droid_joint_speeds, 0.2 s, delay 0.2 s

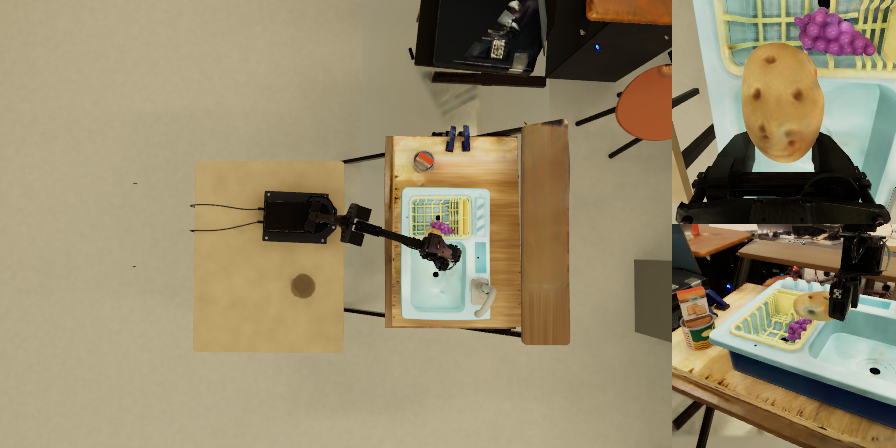R joints -13 18 -16 -4 93 73, 354 -96 140, -16 -5 -99, 99 4 -16, 45. Camera 108 -86 1995, -2 4 -100, 100 4 -2

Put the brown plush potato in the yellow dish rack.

[0.34, -0.04, 0.14, -0.05, 0.15, 1.82, 1.00]
